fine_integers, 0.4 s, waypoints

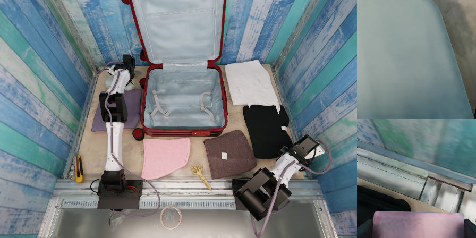R 128 -518 69, 24 -62 -75, -94 -34 -2, 58. L 593 390 40, 33 52 -79, 87 -50 3, 81. Camera -170 18 947, 50 2 -87, 0 -100 -2
12776,-51822,6885,21324,-15140,8307,5812,59252,39031,3994,-23427,-13764,-8307,8123

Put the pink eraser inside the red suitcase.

14510,-51765,8958,21339,-14926,8923,4580,59353,38149,7480,-23843,-13637,-8864,5982
